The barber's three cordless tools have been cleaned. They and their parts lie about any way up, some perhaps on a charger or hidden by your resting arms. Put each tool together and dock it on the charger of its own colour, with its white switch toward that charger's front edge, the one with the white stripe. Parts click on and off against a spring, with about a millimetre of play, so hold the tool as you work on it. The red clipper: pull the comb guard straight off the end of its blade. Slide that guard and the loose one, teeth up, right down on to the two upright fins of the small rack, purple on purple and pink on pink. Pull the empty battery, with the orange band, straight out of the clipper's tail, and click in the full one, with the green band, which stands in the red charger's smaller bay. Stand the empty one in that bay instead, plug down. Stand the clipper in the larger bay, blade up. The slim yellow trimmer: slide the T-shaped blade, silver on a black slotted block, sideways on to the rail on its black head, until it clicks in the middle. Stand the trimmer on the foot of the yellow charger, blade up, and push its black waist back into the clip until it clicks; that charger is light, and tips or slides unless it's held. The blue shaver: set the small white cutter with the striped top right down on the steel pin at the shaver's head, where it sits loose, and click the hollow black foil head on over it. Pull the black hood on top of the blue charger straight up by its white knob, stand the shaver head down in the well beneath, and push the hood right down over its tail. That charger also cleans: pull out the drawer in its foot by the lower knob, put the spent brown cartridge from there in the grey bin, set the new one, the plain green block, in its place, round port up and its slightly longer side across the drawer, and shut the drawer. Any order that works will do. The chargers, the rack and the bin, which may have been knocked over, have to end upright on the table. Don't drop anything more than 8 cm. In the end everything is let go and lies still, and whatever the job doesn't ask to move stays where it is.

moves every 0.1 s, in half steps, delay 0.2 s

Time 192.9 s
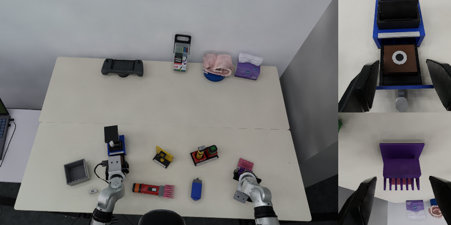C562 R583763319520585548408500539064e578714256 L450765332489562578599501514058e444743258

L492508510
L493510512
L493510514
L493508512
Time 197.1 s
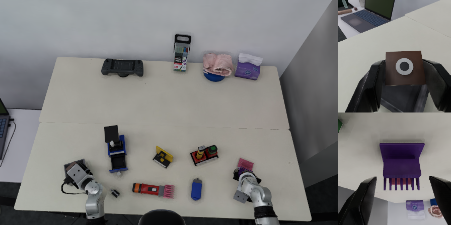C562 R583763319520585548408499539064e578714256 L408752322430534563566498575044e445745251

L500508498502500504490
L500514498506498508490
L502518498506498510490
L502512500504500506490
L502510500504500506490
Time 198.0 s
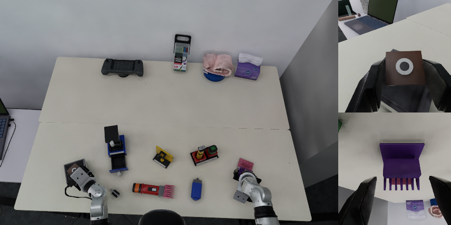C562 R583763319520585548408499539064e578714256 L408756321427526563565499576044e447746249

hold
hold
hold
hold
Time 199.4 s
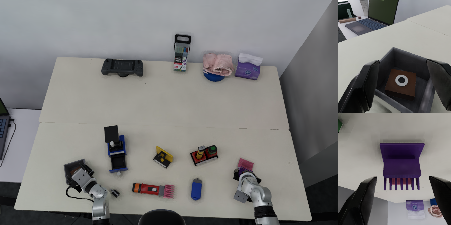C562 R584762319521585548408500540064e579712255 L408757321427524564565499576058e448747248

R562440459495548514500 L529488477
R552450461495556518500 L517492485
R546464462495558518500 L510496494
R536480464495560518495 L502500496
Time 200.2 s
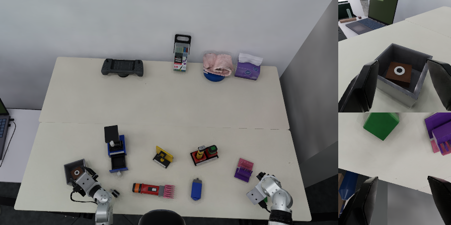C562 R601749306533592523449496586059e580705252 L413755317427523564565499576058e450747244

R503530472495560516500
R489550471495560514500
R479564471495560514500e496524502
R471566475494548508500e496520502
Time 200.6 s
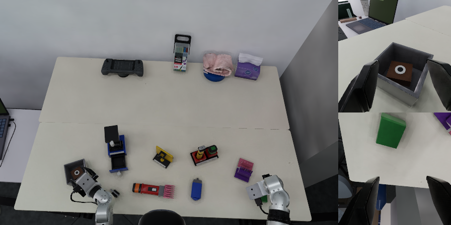C562 R602753303531594511479496598057e580708253 L413755317427524564565499576058e450747244

R469564477494536506500
R477542489498518504500
R492520494498508502500
R500504498
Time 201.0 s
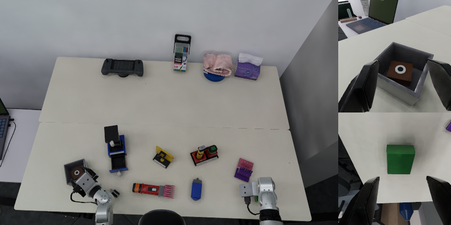C562 R597763299527596500506499600057e579712253 L413755317427524564565499576058e450747244

hold
hold
hold
hold
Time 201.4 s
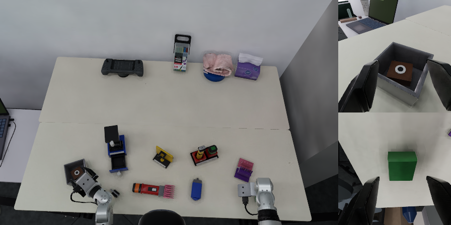C562 R597765298526596499508499600057e579713253 L413755317427524564565499576058e450747244

hold
hold
R506514500
R510526500500500498500
R512522499
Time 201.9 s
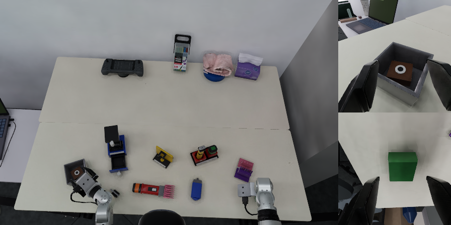C562 R597765298526597499508499600057e579713253 L413755317427524564565499576058e450747244

R512518499
R510518500
R508520500
R508514500e500494506
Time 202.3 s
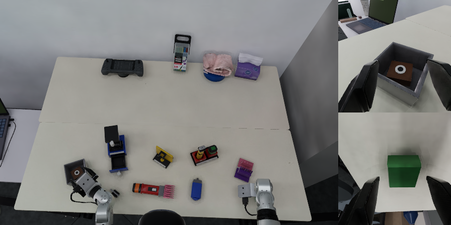C562 R598769298526596498508500600057e579715254 L413755317427524564565499576058e450747244

R506512500e500492506
R504516496
R504520496
R504518498
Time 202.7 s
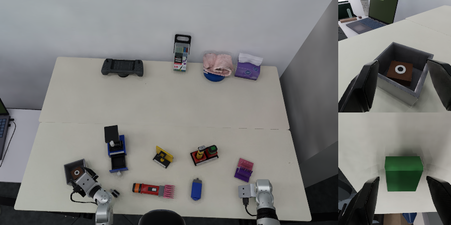C562 R599772298528596499507499600057e578715255 L413755317427524564565499576058e450747244

R502512498
R502504500
R500500500500498500460
R500500500500498500460
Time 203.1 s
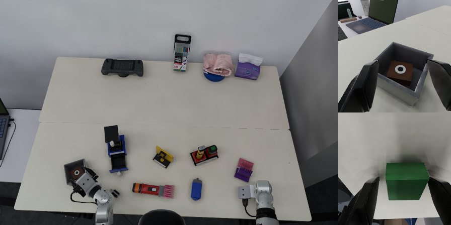C562 R600774298527596498508499600057e578716255 L413755317427524564565499576058e450747244

R500500500500500500460
R502500498498500498461
R502500498498500498461
R502500498500500498461
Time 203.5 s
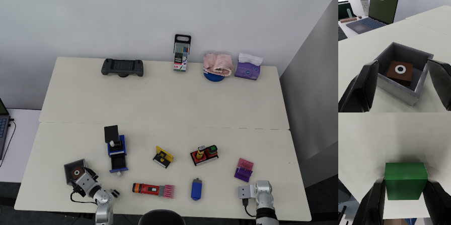C562 R599774298527596499508499600040e578716255 L413755317427524564565499576058e450747244

hold
hold
hold
hold
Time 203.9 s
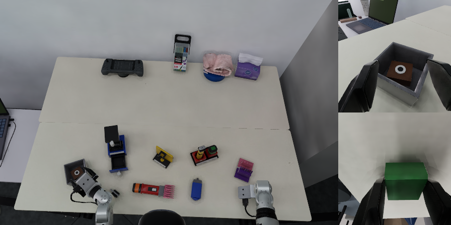C562 R600774298527596498508499600040e578716255 L413755317427524564565499576058e450747244

R496482500500500502490 L530490507504512496500
R490466502 L561480511506526490500
R447464517505492522490 L591474520511542481500
R407472533510488540490 L605476525513550475500
R374482538515482553490 L611478525515554471500
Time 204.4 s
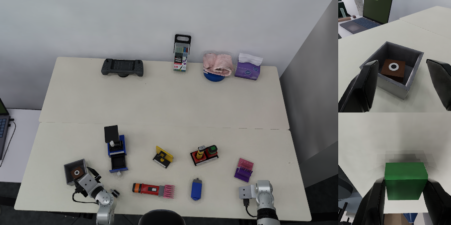C562 R598770298526596498507500600040e578715255 L420753318436525572573494568058e450747241

R360488539515482557490 L613482523515554471500
R350488537517480559490 L613484515515554469500
R350486535517482561490e494510510 L613482511515554469500
R351478533519482561490e494508510 L612478503514554467500
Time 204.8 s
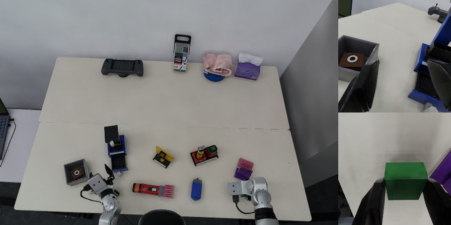C562 R579769303500600505499495600040e578715254 L436750321461526588587478545058e450747238

R351476529517482561490 L610476499514554467500
R349470523517482563490 L608476491516552465500
R351460523519482563490 L605474485516550463500
R359448521519484563490 L603470477516548461500
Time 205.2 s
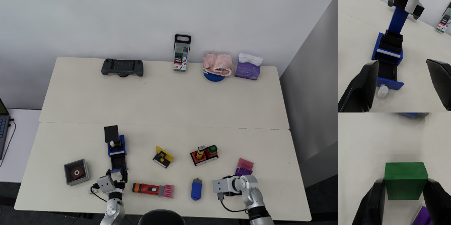C562 R555767307466593512493485599040e577718256 L454747321495523597590460514058e450746234

R363442517519484565490 L601464471516548461500
R373432514521486565490 L594462465516548459500
R380424512523488565490 L592458461516548457500
R390418507523488565490 L586456458516546455500
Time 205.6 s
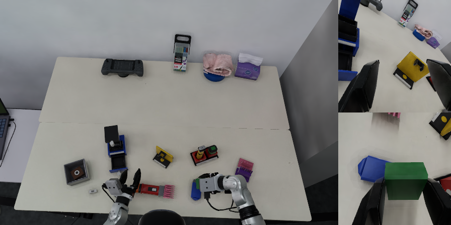C562 R532760310434573515492473596040e573725257 L471743317527511596580441485058e450745231

R398416503521490565490 L582454456516544455500
R412412500521490565490 L574454456514542453500
R422410498521492565490 L570458459514540451500
R434410493521492567490 L558466467510534457500
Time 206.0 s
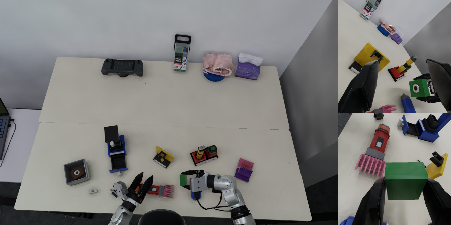C562 R514749311412543518499460592040e568732258 L485736311552493585556428460058e451745229

R446414493519494565490 L549476478508526464500
R462428492517494557490 L531484486505516478500
R476442493514496547490 L516492493501508488500
R488462495509498530490 L508494496500504494500
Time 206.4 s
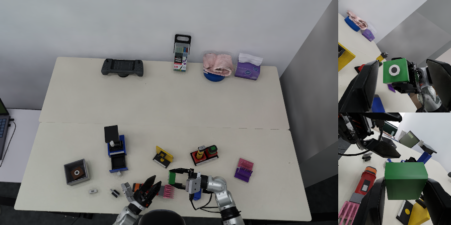C562 R502735310402503517513452587040e561738258 L494731306562474574530421446058e453745229

R494474496505498516490 L506494498
R496482496502498508490 L506496498
R496484496502498508490 L504496498
R496482496502498508490 L502496498
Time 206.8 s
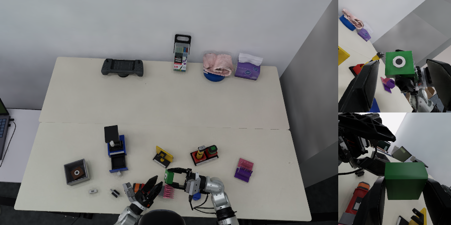C562 R502733310402494517518451585040e559740258 L495730306563473573529421446058e454745229

R496482496502498508490 L502496498
R496486498502498506490
R496490498
R496494498
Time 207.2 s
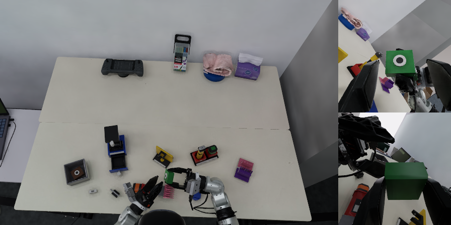C562 R502731309402491517519451585040e558740258 L495730306563472573527420446058e454746229

R498496498
hold
hold
hold
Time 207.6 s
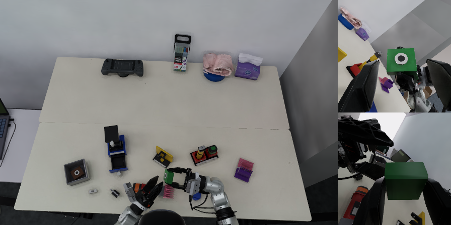C562 R501731309402490516519451585040e558740258 L495730306563472572527420446058e454746229

hold
L510502508500502500500
L521502515
L519504513
L517506513
L513502513
